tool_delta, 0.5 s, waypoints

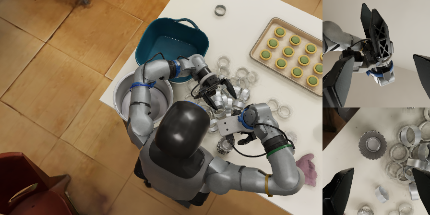R 241 1018 270, -17 98 -5, -25 0 97, 70. L 207 987 361, 52 -6 -85, 85 -2 52, 69. Camera 1183, 0 94 33, 100 0 0

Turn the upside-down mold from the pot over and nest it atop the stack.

R500503494500501500501 L500500500500500500501
